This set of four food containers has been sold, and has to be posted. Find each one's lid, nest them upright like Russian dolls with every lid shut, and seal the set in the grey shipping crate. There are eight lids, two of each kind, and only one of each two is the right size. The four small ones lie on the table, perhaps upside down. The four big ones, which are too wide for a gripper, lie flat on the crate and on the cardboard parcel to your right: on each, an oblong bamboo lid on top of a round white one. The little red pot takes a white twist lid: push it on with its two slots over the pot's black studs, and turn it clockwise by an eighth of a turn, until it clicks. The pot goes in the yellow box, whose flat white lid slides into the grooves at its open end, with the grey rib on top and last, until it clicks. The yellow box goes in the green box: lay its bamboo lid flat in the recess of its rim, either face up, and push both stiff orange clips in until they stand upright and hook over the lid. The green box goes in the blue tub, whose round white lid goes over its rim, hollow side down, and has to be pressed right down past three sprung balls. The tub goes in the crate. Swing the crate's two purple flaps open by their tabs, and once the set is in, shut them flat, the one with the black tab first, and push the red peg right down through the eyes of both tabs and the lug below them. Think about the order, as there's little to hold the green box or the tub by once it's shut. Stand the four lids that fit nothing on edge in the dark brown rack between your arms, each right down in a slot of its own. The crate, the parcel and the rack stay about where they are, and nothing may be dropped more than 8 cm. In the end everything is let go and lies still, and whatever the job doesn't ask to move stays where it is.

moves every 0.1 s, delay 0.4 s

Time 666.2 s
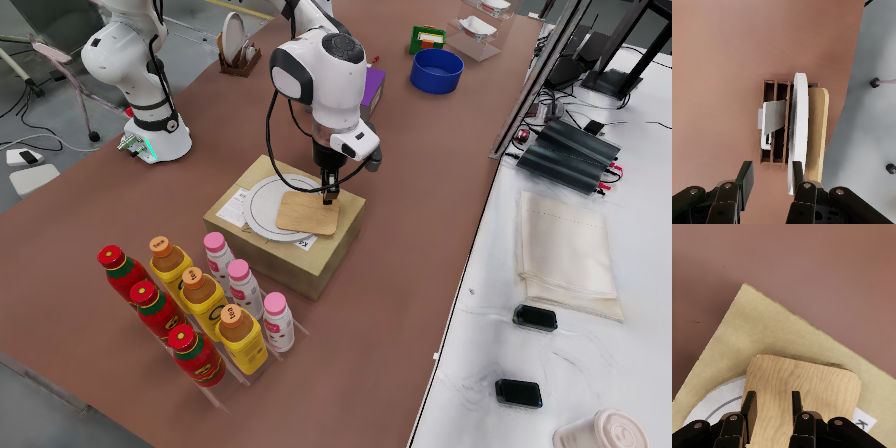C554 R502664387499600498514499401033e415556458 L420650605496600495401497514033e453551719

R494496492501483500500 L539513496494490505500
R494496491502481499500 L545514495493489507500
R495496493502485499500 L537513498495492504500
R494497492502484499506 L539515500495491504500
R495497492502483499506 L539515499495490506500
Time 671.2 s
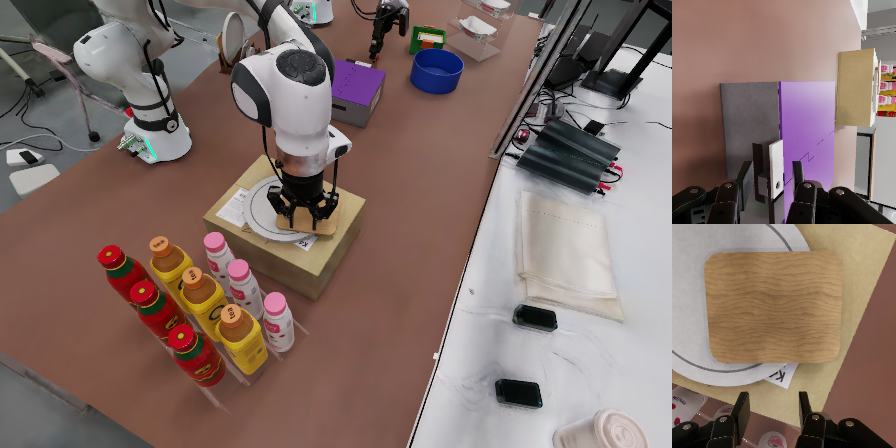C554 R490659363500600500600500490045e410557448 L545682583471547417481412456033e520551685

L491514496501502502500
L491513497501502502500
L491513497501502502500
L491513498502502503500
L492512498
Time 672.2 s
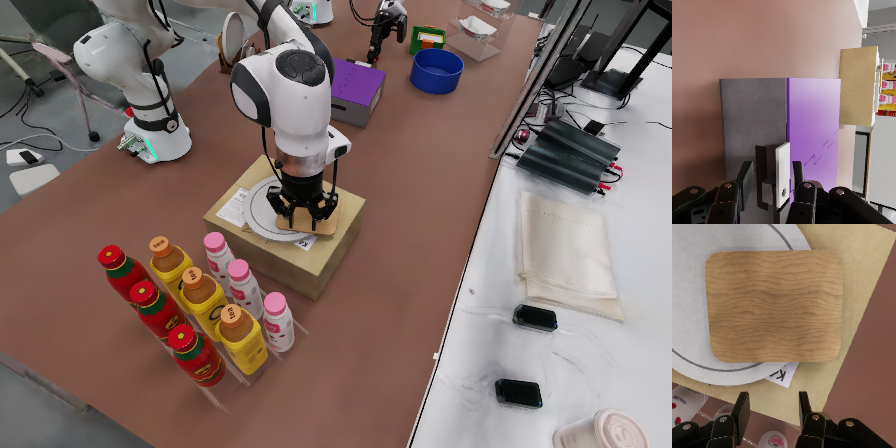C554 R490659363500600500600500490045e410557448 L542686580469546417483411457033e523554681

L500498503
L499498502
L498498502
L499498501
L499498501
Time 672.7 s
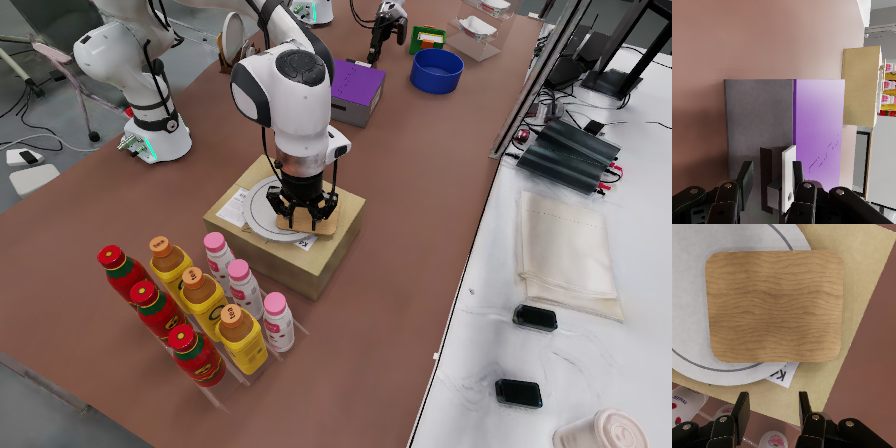C554 R490659363500600500600500490045e410557448 L543688580468547418483412456033e525555681

L499498501
L499498501
R500512500 L497497495
R500523499 L496497490500499500500
R500530497500502500500 L494497485
R500534496 L494497481
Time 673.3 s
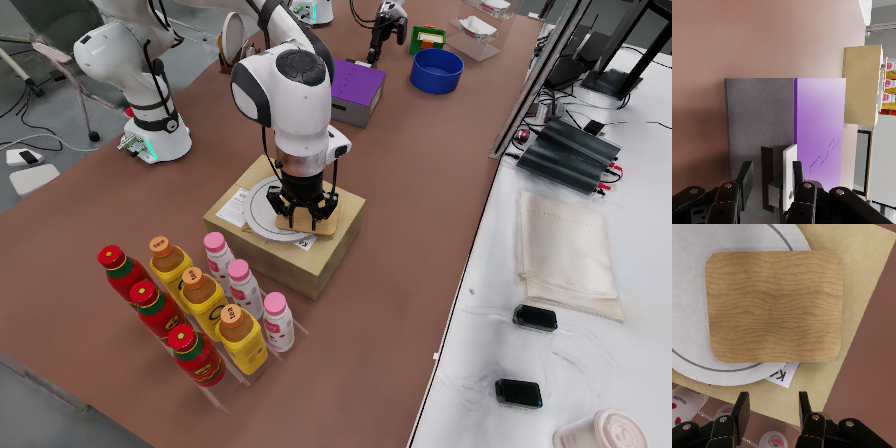C554 R490659363500600500600500490045e411557448 L543688580468547418483412456033e525555681

R500530497 L495498479
R500524499 L495500478499497500500
R500518501 L497501482499497500500
R500514502 L499504487499497500500
R499509502 L501502491501495504500
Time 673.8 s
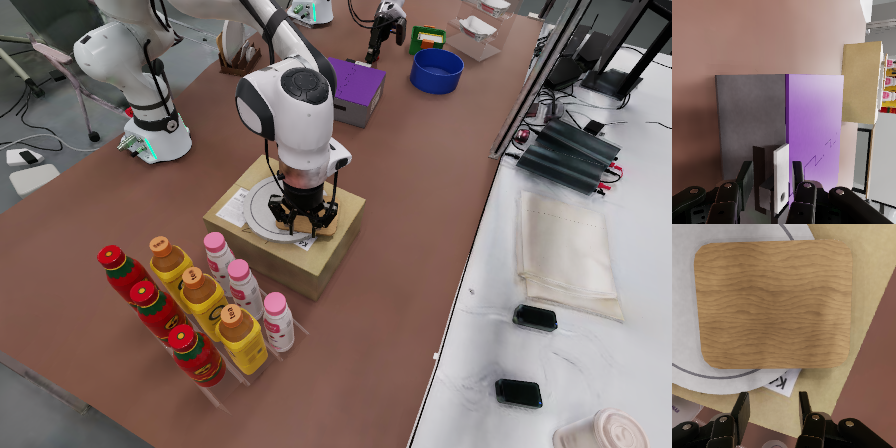C554 R490666362498600501599502489045e413559446 L541687577467547418483412456033e525555680

R499506503 L502500493503493508500
R499503505 L502497493504491511500
R500502508 L502494494504491512500
R500502511 L502490495505490514500
R500502513 L503487496505489516500
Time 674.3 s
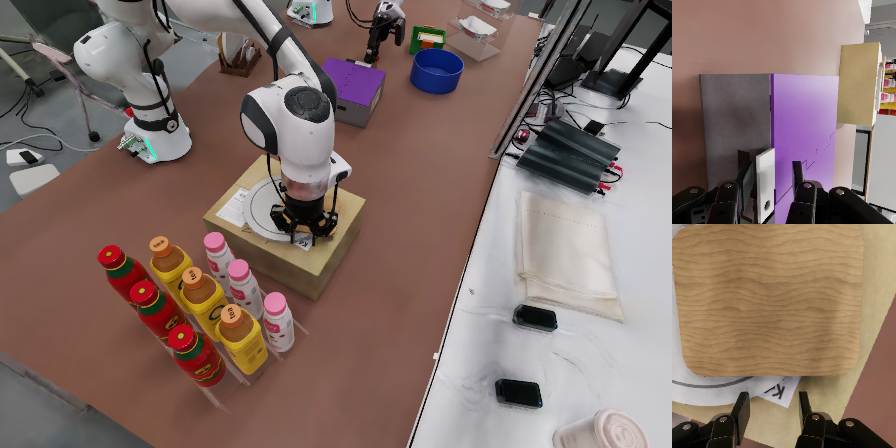C554 R490672362498600501599502489045e415562445 L540686574468547418485412455033e524555680

R500502515 L503482496506487518500
R499502517 L503478496506487520500
R498502521 L504476496506487521500
R498502526 L504475497506487522500
R497502529 L505476497507487522500
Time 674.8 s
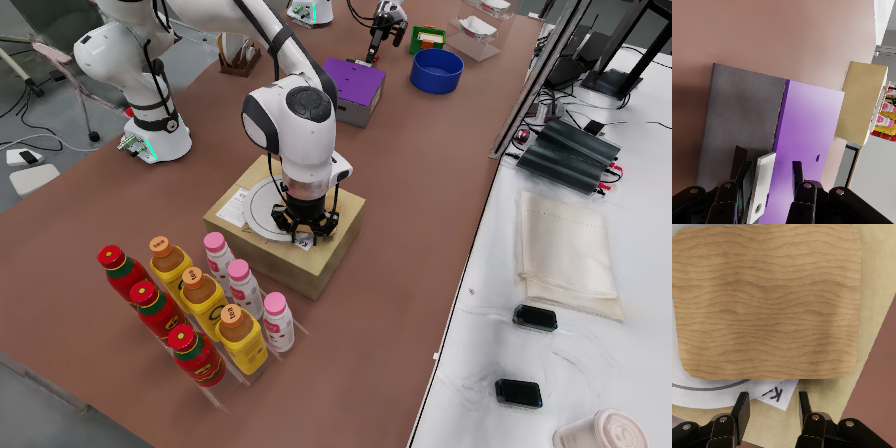C554 R491672362498600500599502489045e415561445 L540685573468548418506415448033e523554680

R497502531 L505477497507487522500
R496502532 L506477497506488522494
R496502531 L508478496506488522494
R495502531 L510479495506488522493
R495502531 L511479493506488523500
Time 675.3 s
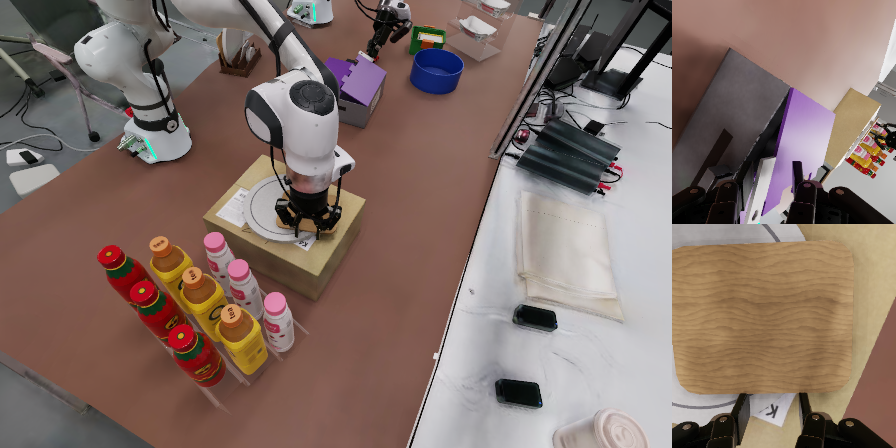C554 R493672367498600501599502489045e415560447 L543678572470548418538427443033e520552682

R495502531 L513480492506488523500
R495502531 L515480492505487523500
R494502530 L516481491505487523500
R494502528 L517483491505488523500
R493502522 L519485490505488523493
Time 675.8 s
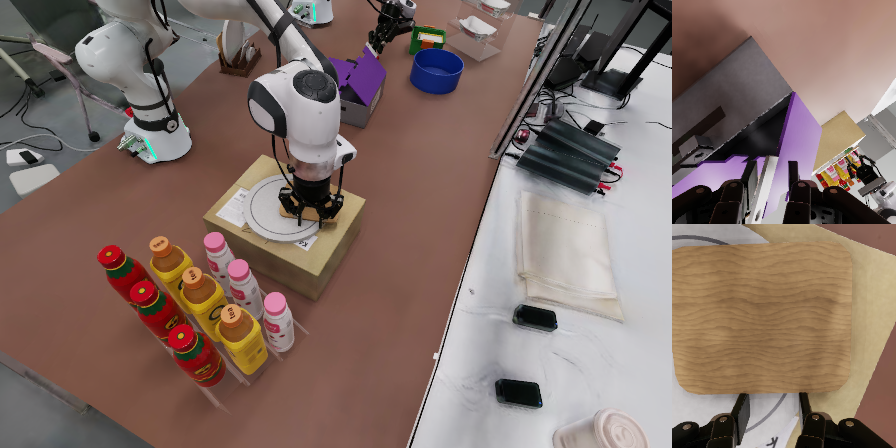C554 R494672375499600501599501489045e413558450 L547673572470549418566449445026e518550685

R492502516 L520486490505488523493
R492502511 L521490489505488523492
R492502508 L522493489505488523500
R491502507 L523498488505488524500
R492503506 L524502487505488524500
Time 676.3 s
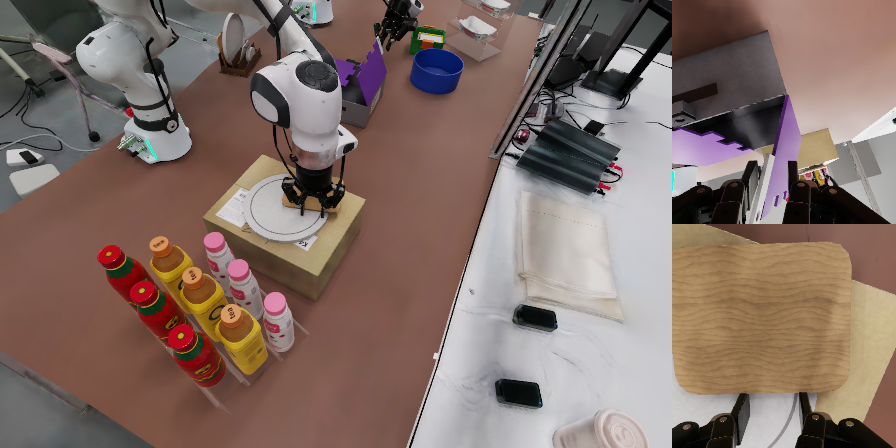C554 R495672382499600502599501488045e411556453 L553668570470550418586476455022e518550685

R493503504 L524507486505488524500
R495503500 L524510485505488524500
R497503498 L523512485505488525506
R498503497 L523514485505488525506
R499502497 L522516485506489524508
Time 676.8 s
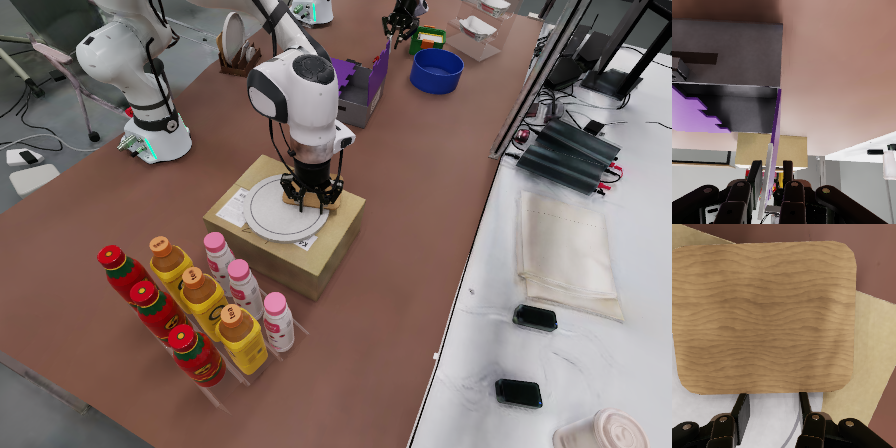C554 R494672385500600500599500489045e409554455 L561665568471550418596509472017e521552685

R499502497 L521518486506489524500
R499502497 L520519486506489524500
R499502497 L518521487506488524500
R500502498 L513518490503492517500
R500502498 L511518491503493516500
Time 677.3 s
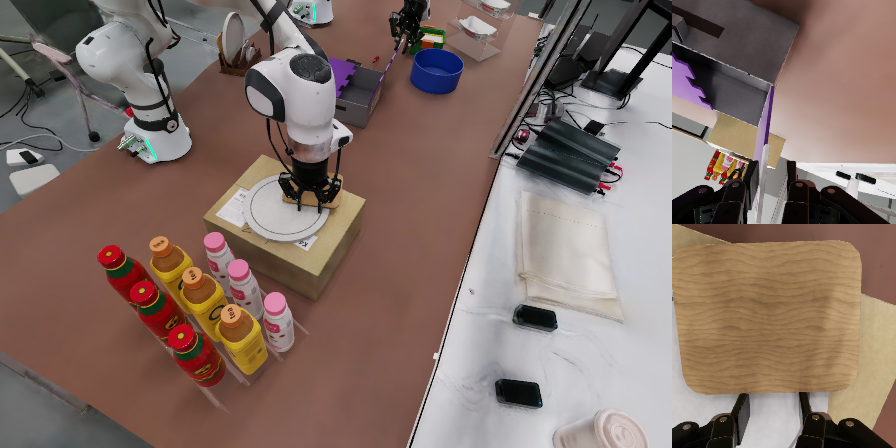C554 R493672385500600500599500488045e408554455 L568667564471549418592539491026e527555682

R500502498 L510517492503493515500
R500502498 L509517492504493515500
R501502499 L507514494502496510500
R501502499 L507515494502496510500
R501502499 L507516494502496510500
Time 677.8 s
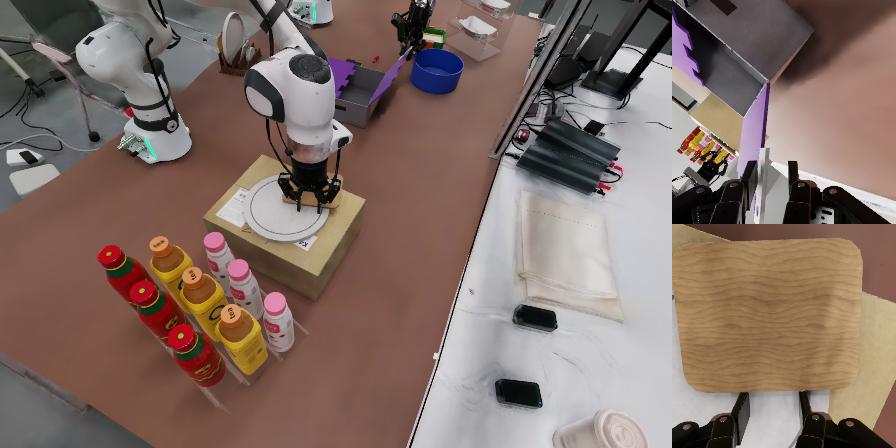C554 R493672385500600500599500488045e408554455 L572670562471548417582558504026e531559680

R501502499 L507516495503496510500
R501502499 L507516495503496510500
R501502499 L506516495502496510500
R501502499 L505514495501497507500
R501502499 L504513495501499504500
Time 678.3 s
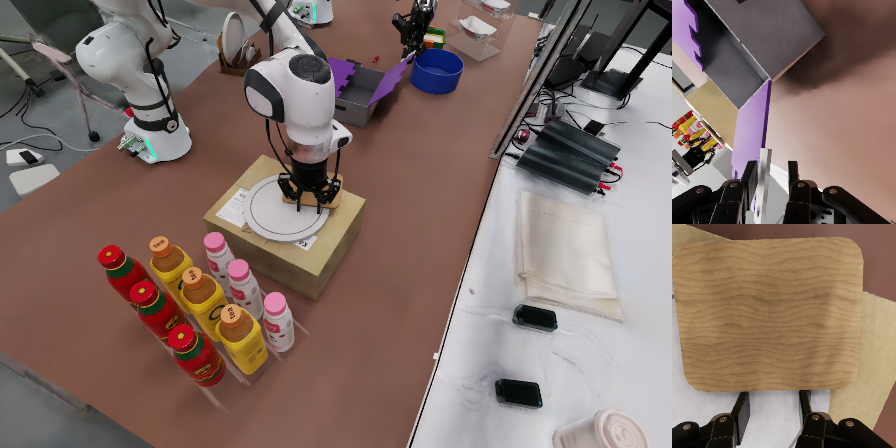C554 R493672385500600500599500488045e408554455 L574673561470548417572568513026e533561679

R501502499 L503511496
R501502499 L503510496
R501502499 L502510497
R501502499 L502510497
R501502499 L501510497
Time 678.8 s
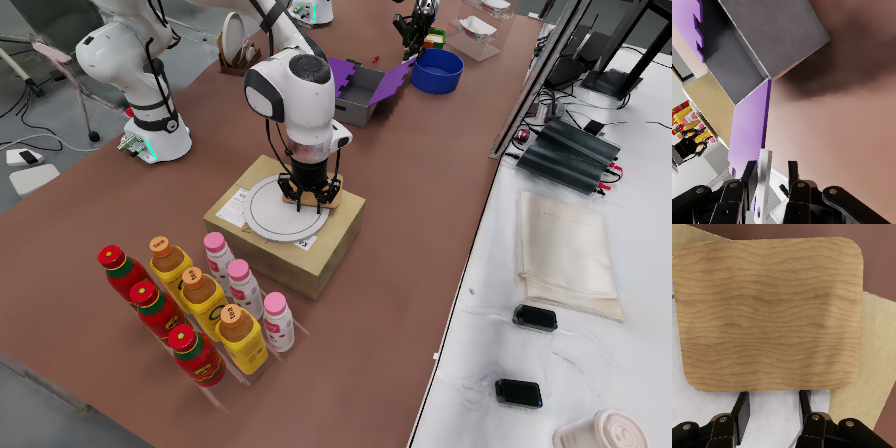C554 R493672385500600500599500488045e408554455 L575674560470548417566573518026e535563678

R501502499 L500507497
R501502499 L499503497
R501502499 L499500498
R501502499 L499497500
R501502499 L499497501
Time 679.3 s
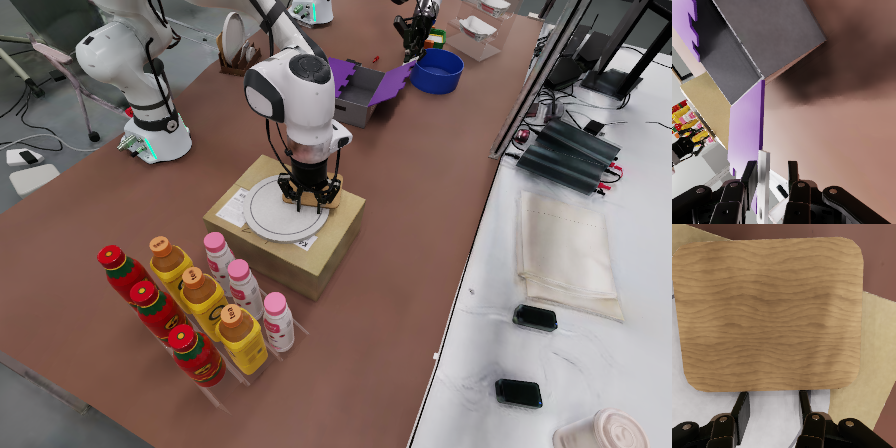C554 R493672385500600500599500488045e408554455 L576677560470548418565573519026e536564677

R501502499 L499498502
R501502499 L499498502
R501502499 L499498502
R501502499 L499498502
R501502499 L499498502
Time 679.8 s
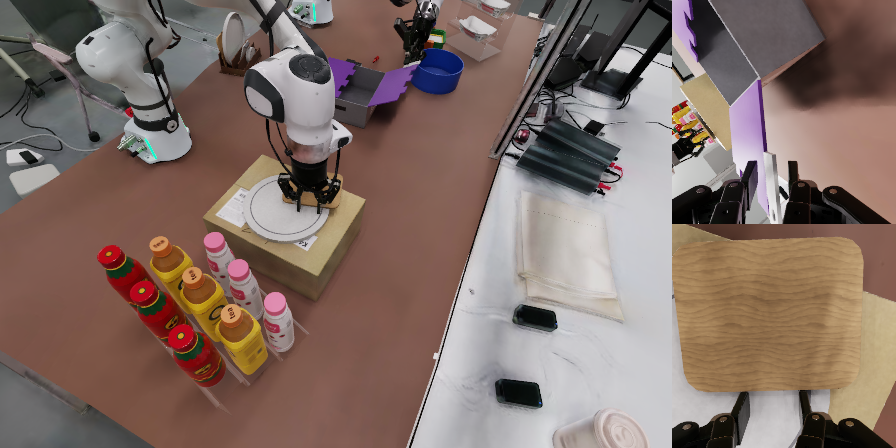C554 R493672385500600500599500488045e408554454 L576677559469547417565574518026e537565677

R501502499 L499498502
R501502499 L499498502
R498490497500501500500 L502496511
R495477494500502500500 L506493520
R484473485500506500500 L508490528
R476469477500510500500 L509487534
R477469479500510499500 L506488531
R474470479500511498500 L491491531501498504506
R472472479500513498500 L476495530502496507506
R474474481500512498500 L469498528503495508505
R474476482500512498500 L461500525504493510500
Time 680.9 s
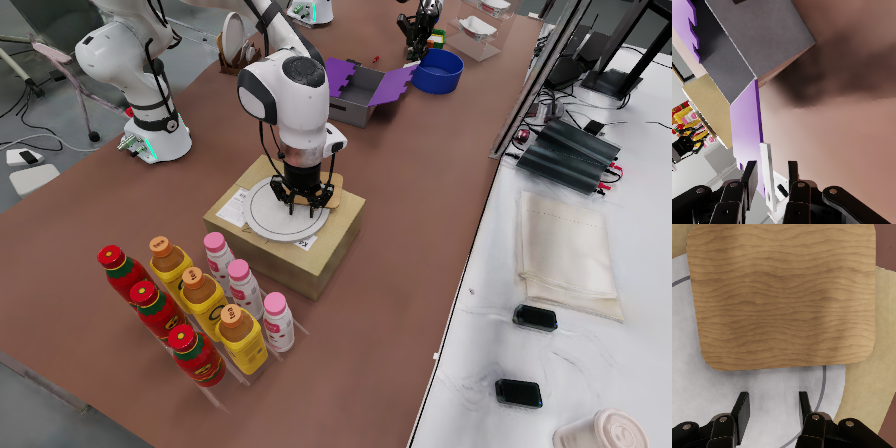C554 R487670379498600500599502483045e407554454 L580675565469547417566573517026e536563679

R475477483500512497500 L458500522504492511500
R475477484500512497500 L454501520504491512500
R482478490500509497500 L464500515503492509500
R484478493500508497500 L464501514503492509500
R485479493500508497500 L463502515503491510500
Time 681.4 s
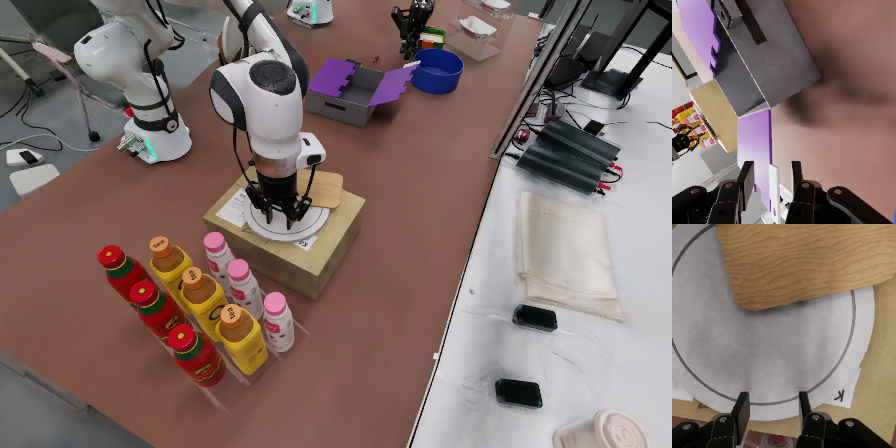C554 R476667369497600500595503469045e404553452 L572675575468548418559578522031e532558683

R483479492500509497500 L458504516504490511500
R487480495500507497500 L466503513504492509500
R493480500500505497500 L465503514504492509504
R500481505500503497500 L464503515505491509500
R504482507500502497500 L459504516505491510500
